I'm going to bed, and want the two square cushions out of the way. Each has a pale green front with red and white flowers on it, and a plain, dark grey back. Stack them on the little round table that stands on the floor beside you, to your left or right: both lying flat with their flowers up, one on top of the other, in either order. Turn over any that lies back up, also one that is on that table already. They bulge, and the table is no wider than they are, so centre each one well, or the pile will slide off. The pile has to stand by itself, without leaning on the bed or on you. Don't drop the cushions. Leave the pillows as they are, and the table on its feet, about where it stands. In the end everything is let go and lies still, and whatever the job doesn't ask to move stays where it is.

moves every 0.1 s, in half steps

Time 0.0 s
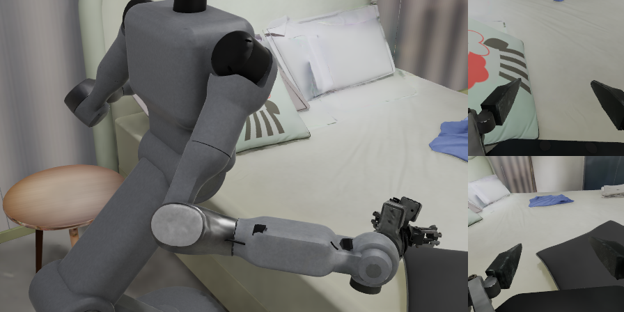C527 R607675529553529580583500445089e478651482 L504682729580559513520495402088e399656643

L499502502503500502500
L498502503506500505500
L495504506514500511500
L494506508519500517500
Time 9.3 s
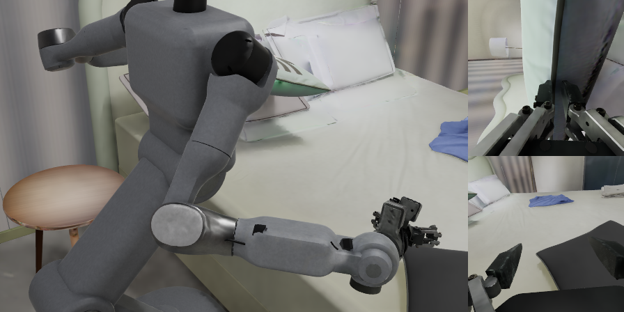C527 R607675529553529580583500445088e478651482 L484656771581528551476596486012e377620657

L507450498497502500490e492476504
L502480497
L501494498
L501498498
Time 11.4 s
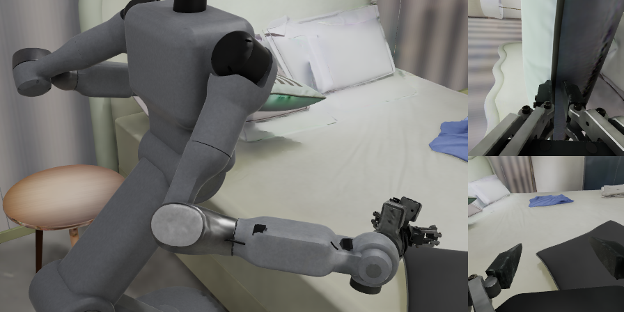C527 R607675529553529580583500445088e478651482 L482666728557527578484596478013e371623618

L481512427501494498490
L475512428
L474510429500496500490
L473510431500496500490e500462432
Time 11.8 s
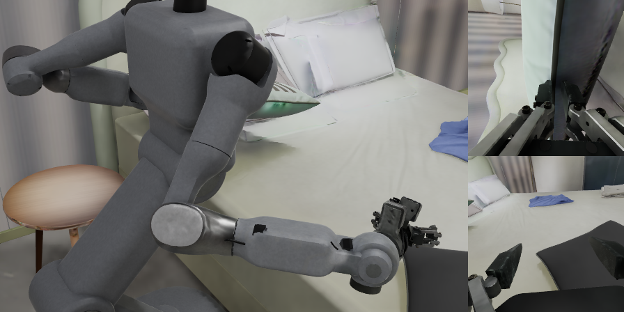C527 R607675529553529580583500445088e478651482 L477669714554526580485596478013e370617605

L470508431
L467508432500498500490
L466508433500496500490
L463508436e492432474
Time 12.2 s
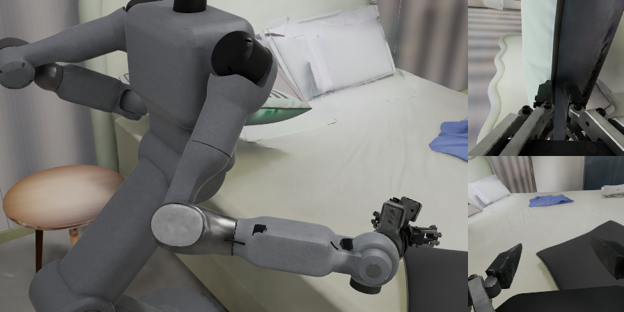C527 R607675529553529580583500445088e478651482 L469670702551526582486597478013e370607593

L460506437e490422490
L460510437
L455512437499498502490
L451510439e497434498
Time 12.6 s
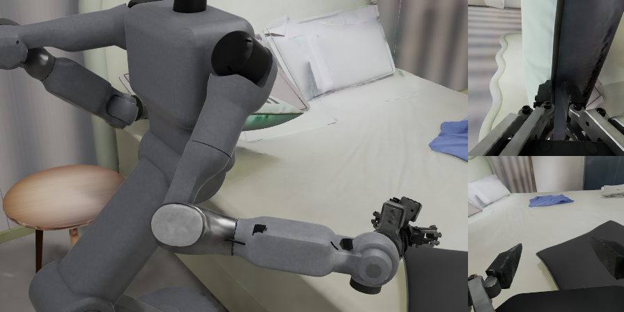C527 R607675529553529580583500445088e478651482 L461671691550525583487597479013e369594589

L452510441e492434514
L452512441499500502490
L448512443
L446508446499498502490e501450508
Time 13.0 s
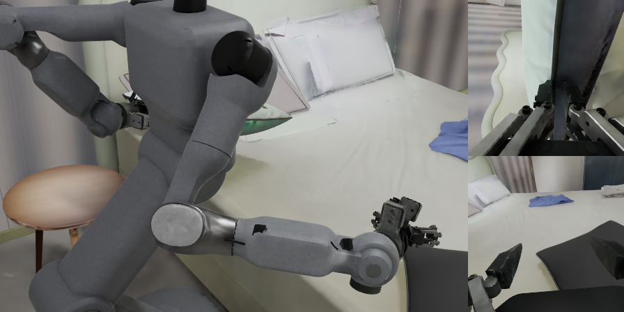C527 R607675529553529580583500445088e478651482 L450672680549525583487597479013e369582589

L445508447e498452519
L443510449497498500490
L442512450
L439510455499496502490e503470510
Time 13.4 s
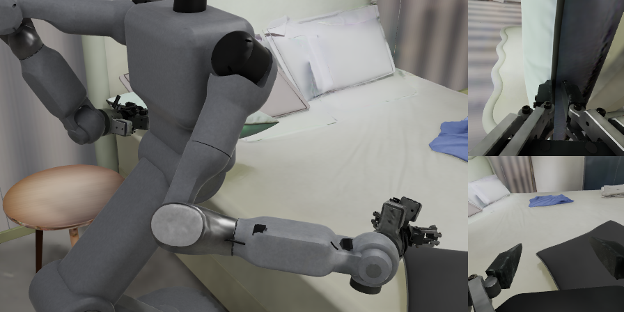C527 R607675529553529580583500445088e478651482 L439673671548525584488597478013e370575590

L436510456499494502490e498472519
L439510455497496500490
L438510460497494500490
L431510465499492502490
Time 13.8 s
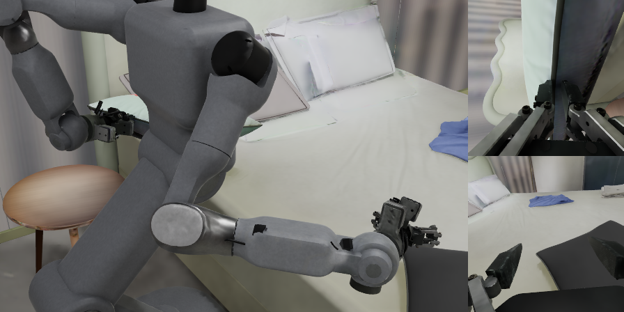C527 R607675529553529580583500445088e478651482 L426674664544525586489597477013e370571592

L430510466499492502490e500488507
L430510469496490502490e497490513
L434512472496490502490
L432512473497490500490
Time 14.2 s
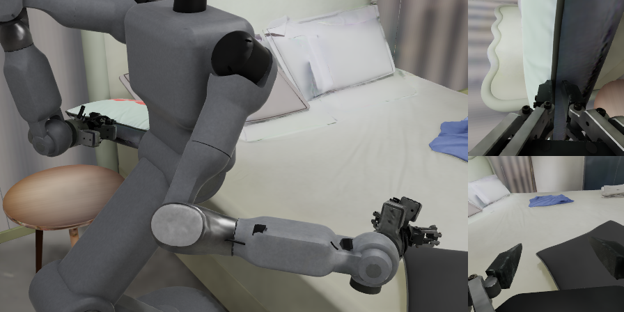C527 R607675529553529580583500445088e478651482 L412676660537527589490596475013e371569592

L429512481499488502490
L427514484499486502490
L429512488498486499490
L431514492497486500490
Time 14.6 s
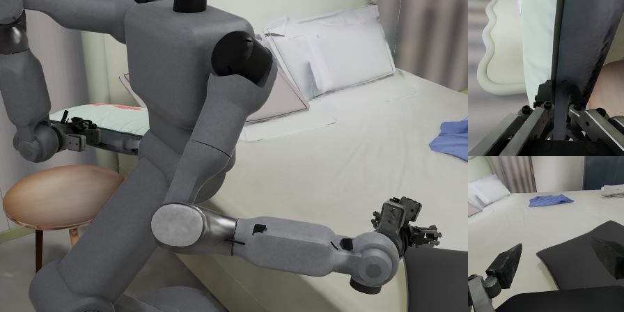C527 R607675529553529580583500445088e478651482 L398679657528528592492596473013e372570589

L428516495499484502490
L430516496499484502490
L430518502497482500490
L431520505497482500490
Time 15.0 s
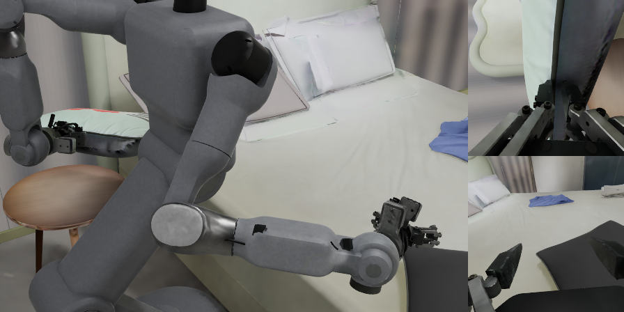C527 R607675529553529580583500445088e478651482 L384683658516530594495595470013e372572587

L434522507497482500490
L434526510496482499490e494516505
L435528513496480499490e493518510
L441530515496482499490
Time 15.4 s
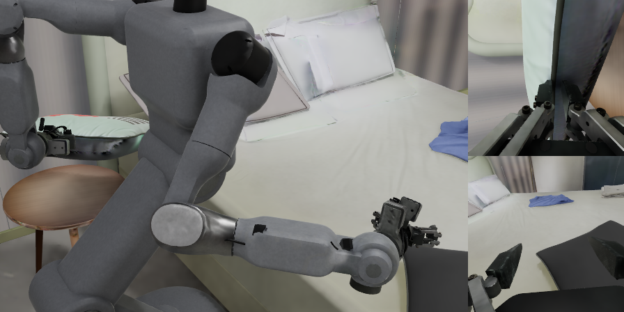C527 R607675529553529580583500445088e478651482 L370688661502533594500594467013e371575587

L445534518496482499490
L447536523496482499490
L453534522497482500490
L469520514497490500490e489516524
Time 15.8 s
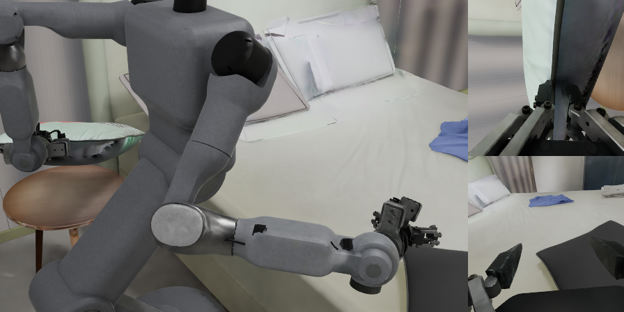C527 R607675529553529580583500445088e478651482 L360695665490535593505594465013e370580588

L476518512497492500490e487512530
L480522510497492500490
L480524507497492500490
L485518509497494500490
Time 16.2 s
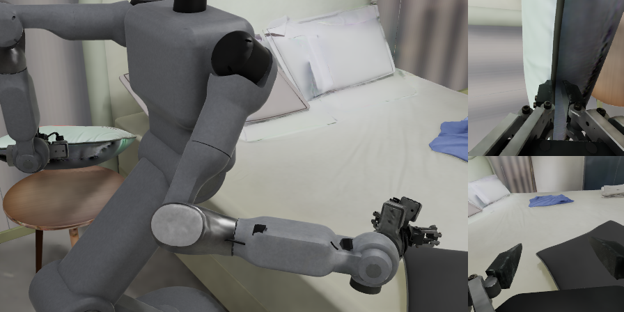C527 R607675529553529580583500445088e478651482 L356699667484537591507593463013e369583592

L488508506e493504520
L492508504498498499490e493504522
L493510502498498499490
L492512501
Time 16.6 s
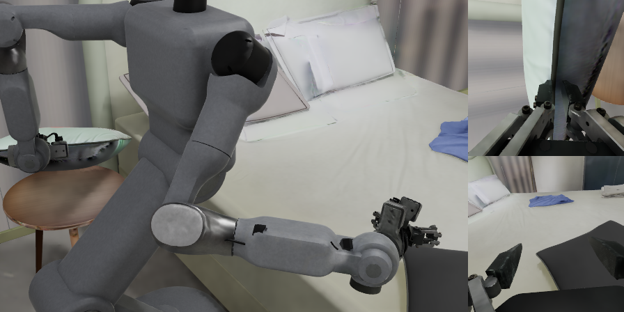C527 R607675529553529580583500445088e478651482 L354701669482538591508592463013e367584594

L490510503500496500490
L489510504497496500490
L493506502e495502516
Le496500515
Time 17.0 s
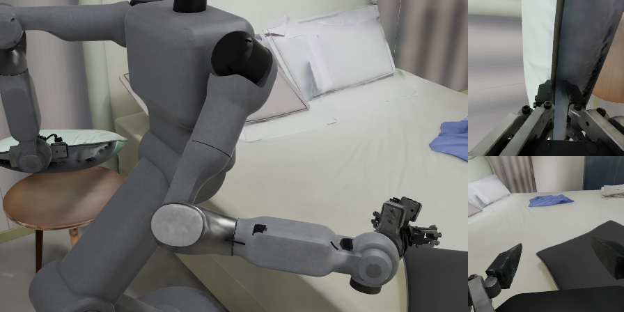C527 R607675529553529580583500445088e478651482 L352703670480539590509592462013e367585596

hold
L499498494
L498498496
hold
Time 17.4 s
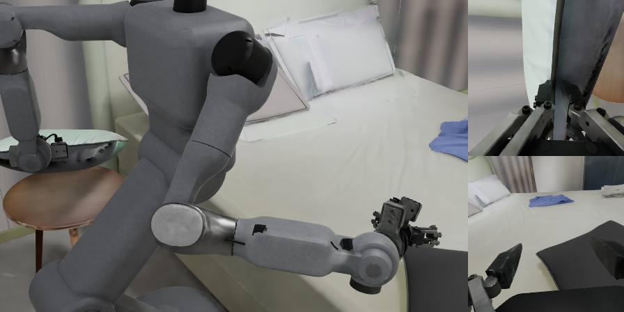C527 R607675529553529580583500445088e478651482 L352702669480539590509592462013e367586596

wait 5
L499510502503500500490
L499520504
L500546513507500500490
L499564517510500503490
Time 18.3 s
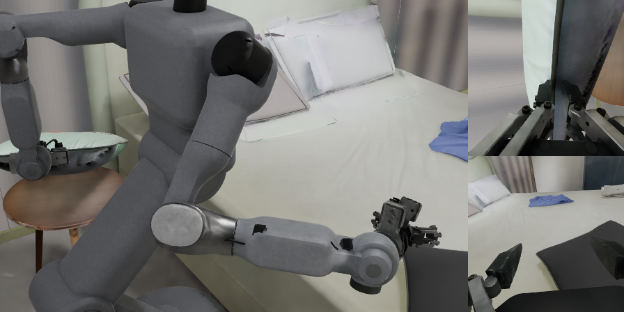C527 R607675529553529580583500445088e478651482 L352708671480536591508593465013e367593596

L499568517510500503490
L497568518510500503490
L495570519510500503490
L497574520510498503490
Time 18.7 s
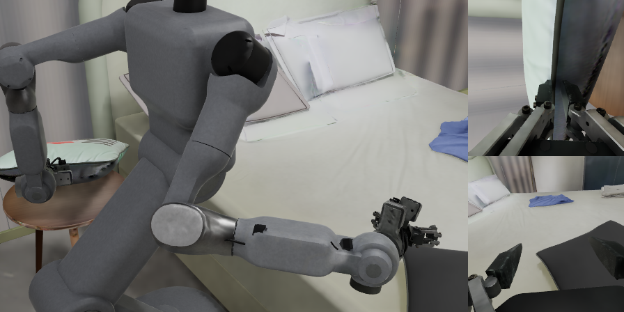C527 R607675529553529580583500445088e478651482 L352722674479529594506596472013e371612595

L498574516510498503490
L497576513510500503490
L497572510509500502490
L495544506
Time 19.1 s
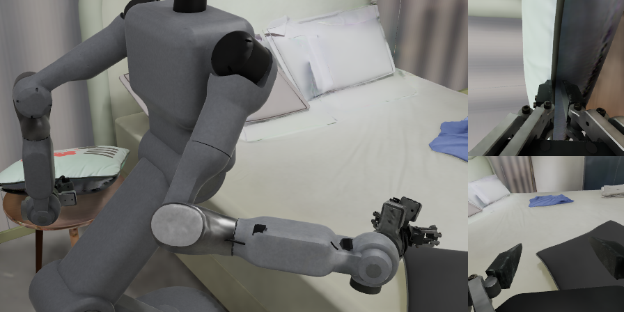C527 R607675529553529580583500445088e478651482 L352735676479522595506598479013e378631597

L497534500
L498542496
L504546495500500500490
L505540496
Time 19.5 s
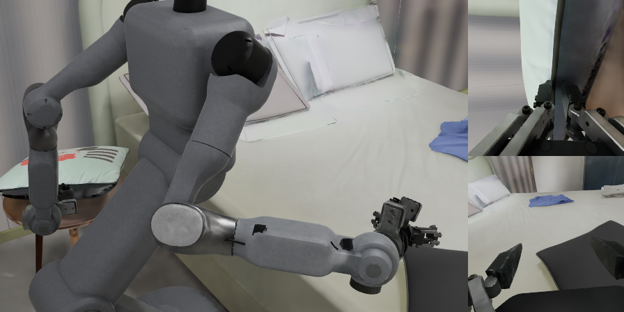C527 R607675529553529580583500445088e478651482 L351741675478520596505598481013e382638598

L505536496
L504530498
L504526498
L506524499
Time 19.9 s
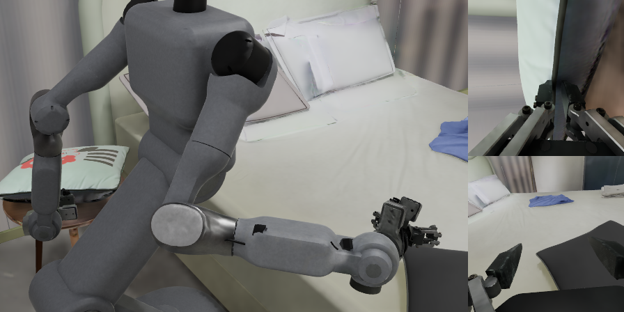C527 R607675529553529580583500445088e478651482 L351744675478520596505598481012e386643600

L507524498
L507526498497500500490e522524501
L507526498e522524501
L506522499
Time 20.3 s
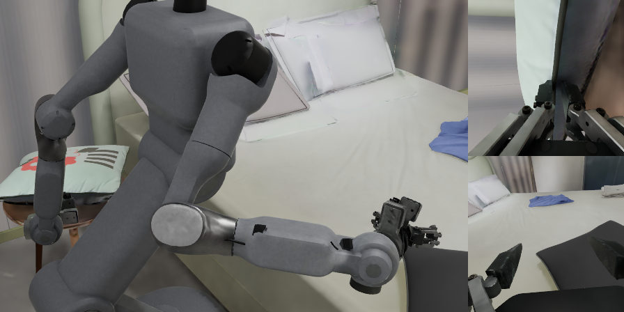C527 R607675529553529580583500445088e478651482 L351747674478519596504598481012e389646600

L504516501
L504512501
L504512501
L504512501
L504510501
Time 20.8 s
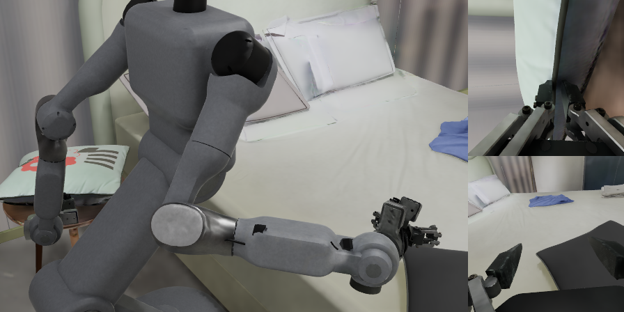C527 R607675529553529580583500445088e478651482 L351748674478520595504598481012e389647600

L504508501
L504506501
L503504502
L503502502
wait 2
L502502501500502500504
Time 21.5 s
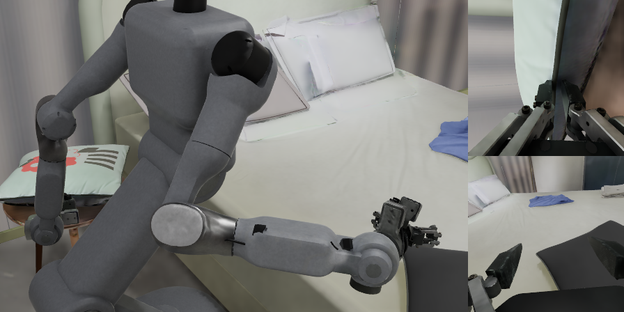C527 R607675529553529580583500445088e478651482 L351748674478521595505598480013e389647600

hold
hold
L502500501500500500490
hold
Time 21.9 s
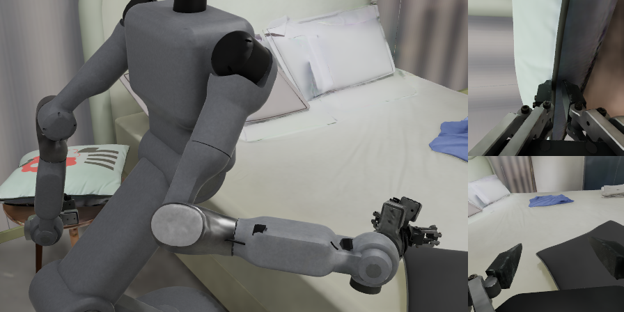C527 R607675529553529580583500445088e478651482 L351749674478521595505598480014e389647600

L502498501500500500514
L500498500500500500509
L500498500502500501507
L493494500
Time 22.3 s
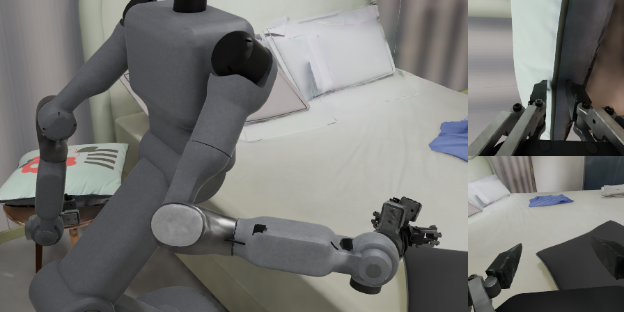C527 R607675529553529580583500445088e478651482 L352749674479521595505598479022e389647600

L496496499
L497496498
L497496498500500500518
L497498498500500500518
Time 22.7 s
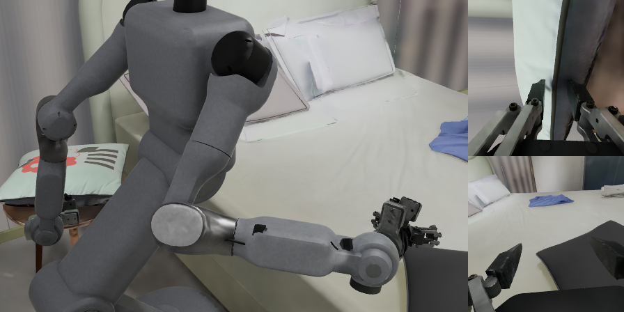C527 R607675529553529580583500445088e478651482 L352749674479521595504598480031e389647600

L497500500500500500513
hold
hold
hold
hold
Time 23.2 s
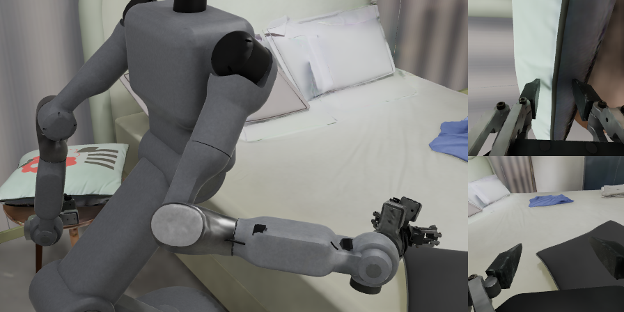C527 R607675529553529580583500445088e478651482 L352749674479521595504598480039e389647600

L500498500500500500518
L501498498500500500518
L503496482498500499525
L504494468497500500516
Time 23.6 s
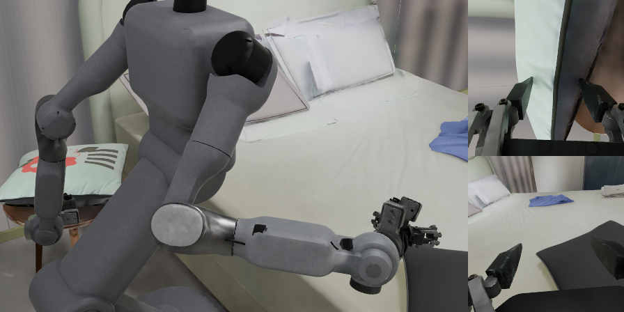C527 R607675529553529580583500445088e478651482 L352748673479521595505598480062e388645599

L511488443493500500518
L518484431490500497512
L518484431490500497507
L516462444487500497507
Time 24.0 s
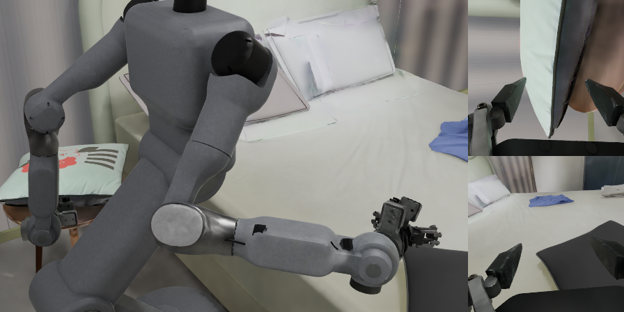C527 R607675529553529580583500445088e478651482 L354744661479527594506596473077e384635592

L515442454484500495506
L509414462482500494509
L512406471482502494506
L511424483486502495505
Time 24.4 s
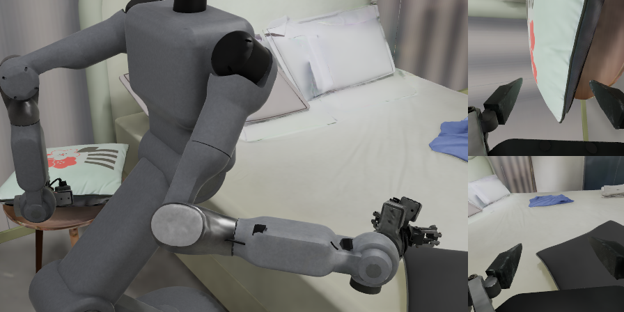C527 R607675529553529580583500445088e478651482 L356729654480539590509592462086e374613587

L509450489490500497500e471426521
L507478498e484468521
L508494499
L504500495
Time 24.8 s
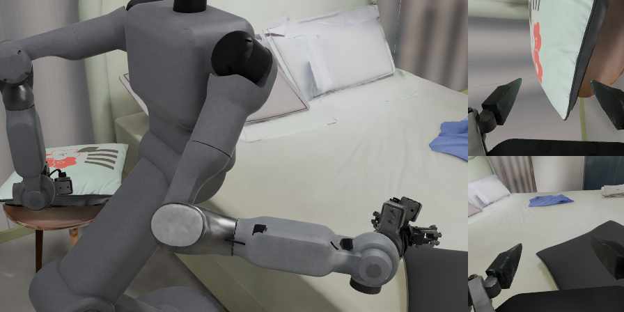C527 R607675529553529580583500445088e478651482 L357725654480542589510591459087e371605589

hold
L498500496
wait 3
R502502501496502499500
R502504501493504500500
R501506506483508499500
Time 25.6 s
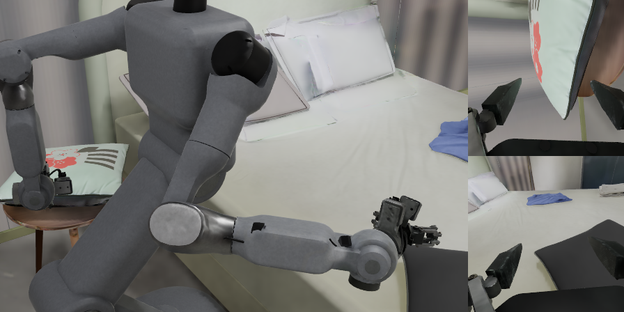C527 R608676529555532577582498443088e477651482 L356725653480542588509591459087e371605589

R504510505476510499500e473470482
R504510511470512497500e470462477
R501520511464512498500
R498518516462510496500
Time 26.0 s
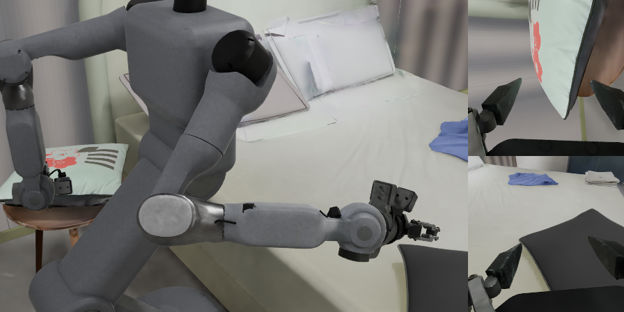C527 R610680529563547562576482437088e472645479 L356725653480542588509591459087e371605589

R499518514462510496500
R497522513464508495500e487468477
R497526513465506493500e495466471
R493538510462504493500
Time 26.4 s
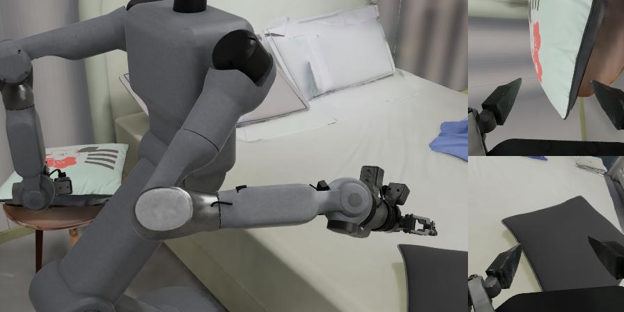C527 R610686529569559542570462439088e470641476 L356725653480542588509591459087e371605589

R493538510462502493500
R490542510465500490500
R491544508464500488500e505480481
R485554506467500487500e502480481
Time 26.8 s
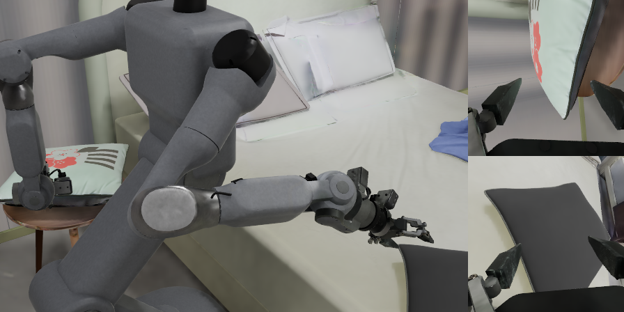C527 R610694529575562524564441451088e469638474 L356725653480542588509591459087e371605589

R481556508465496486500
R476564502467496484500
R477568500468496483500
R473572499471498482500
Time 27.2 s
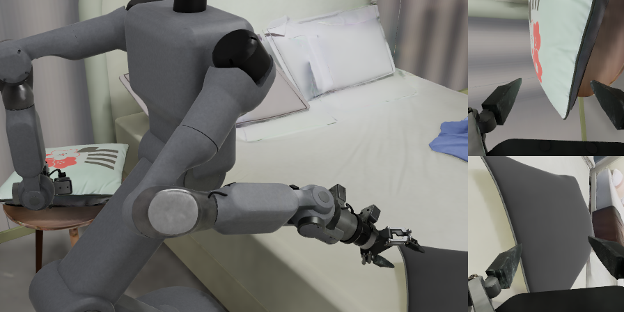C527 R607705528583555511555422469088e469638474 L356725653480542588509591459087e371605589

R473570499470498480500
R471570498471498478500e501514511
R471566498476498479500e507516508
R479550501484498488500
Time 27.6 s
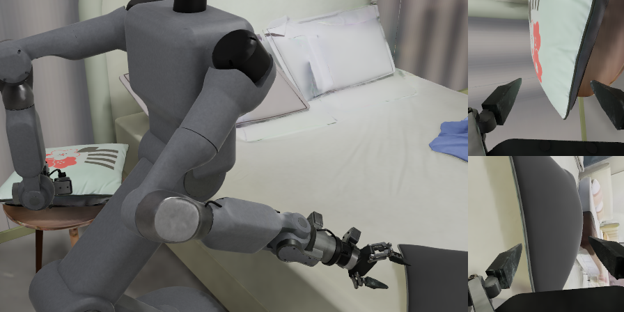C527 R603716527591542503542410486088e468640477 L356725653480542588509591459087e371605589

R483540499487500490500
R488528499487500487500
R486532499487500490500
R490526500489500491500e512512504
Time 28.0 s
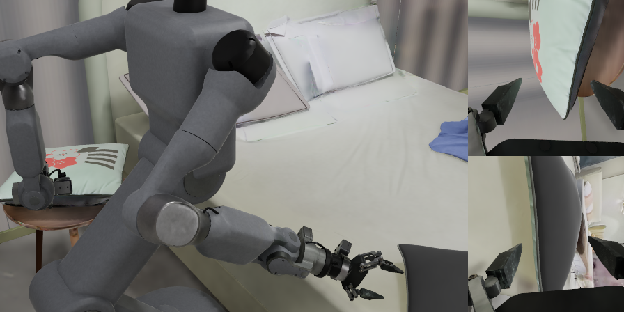C527 R601722527594535499535406494088e468644481 L356725653480542588509591459087e371605589

R493518500493500492500e515508497
R495514504495498494500
R494514501494498495500
R494514501492500494500
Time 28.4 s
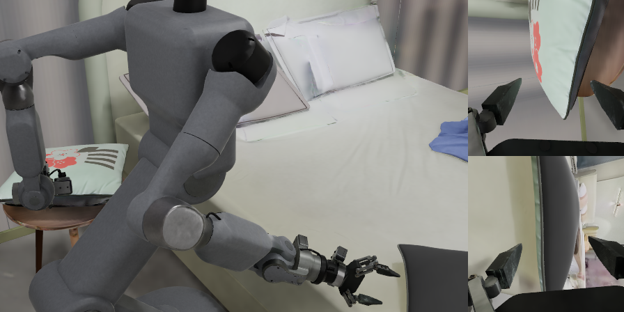C527 R600724526595530498530405498088e470645481 L356725653480542588509591459087e371605589

R493514500493500492500
R493514502495500494500
R496508502
R498502503e506500495
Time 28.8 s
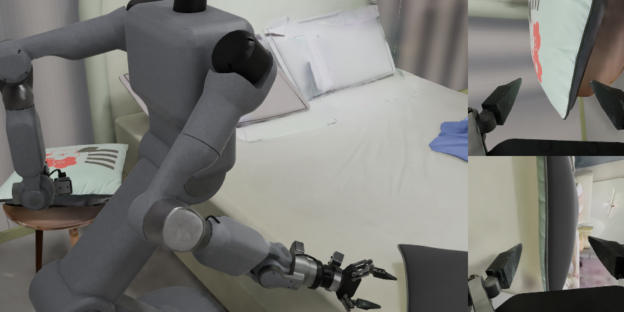C527 R599727526596527497527404501088e470647483 L356725653480542588509591459087e371605589

Re508498493
R500498503
hold
hold
R512502501
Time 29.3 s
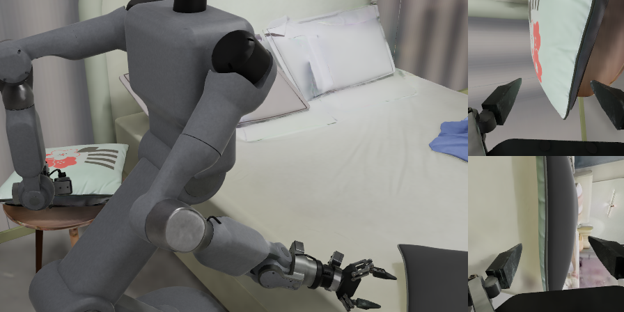C527 R599727526596527497527404501088e471647482 L356725653480542588509591459087e371605589

R520506500
R546512500
R565516497500498500500
R568510497
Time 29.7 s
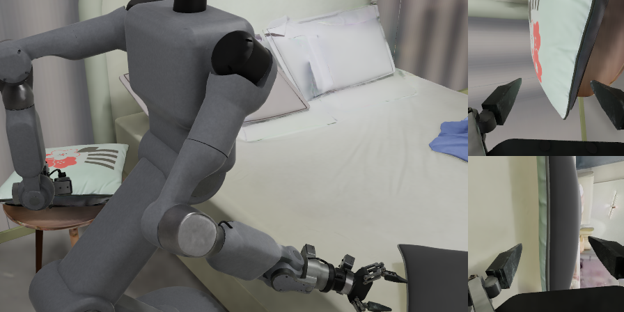C527 R607729527596528498528404501088e477651483 L356725653480542588509591459087e371605589

R561506496
R557508498
R554500499501500498493
R548492497500500497493
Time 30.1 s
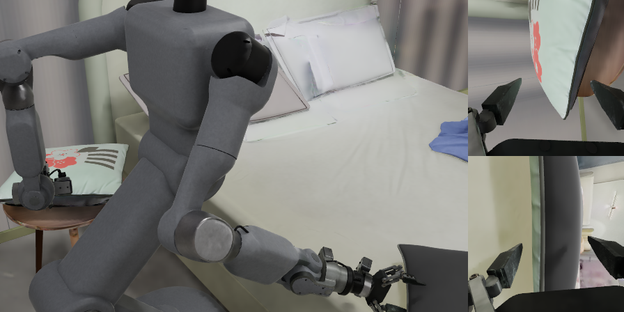C527 R617731527596527498527404501085e484655483 L356725653480542588509591459087e371605589

R532482497500500497476
R521476499501500496479
R514470498499500494466
R514470498499500494474
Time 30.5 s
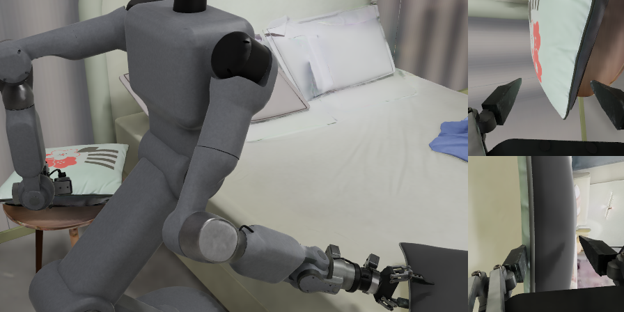C527 R621727526597525498525403501066e485655483 L356725653480542588509591459087e371605589

R513468500499500494460
R513468500501500496460e491500505
R512468501501500496460e491500505
R511468499502500494460
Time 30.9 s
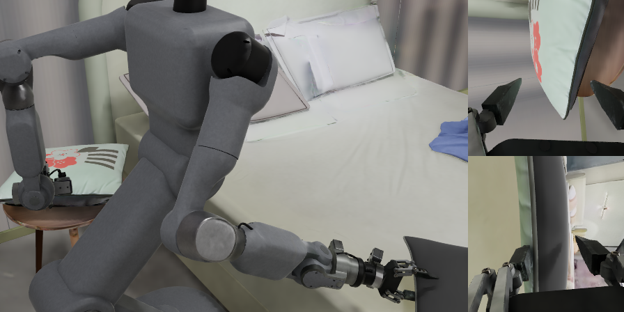C527 R623721526598522498522402501058e485655483 L356725653480542588509591459087e371605589

R510476500501500496460
R508482499500500497460
R506488499500500497460
R506488499500500497468
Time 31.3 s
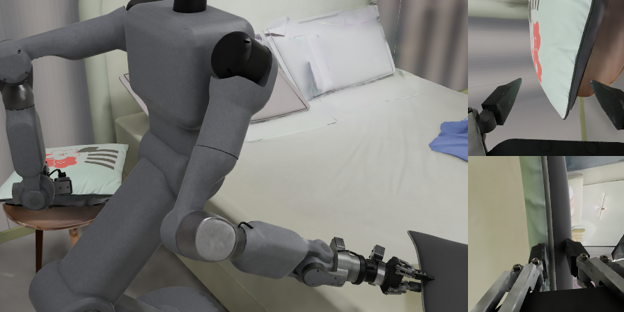C527 R624719526598521498521402501025e485655483 L356725653480542588509591459087e371605589

R503494500500500497475
R503494500501500498476
R503494500500500500476
R501496498
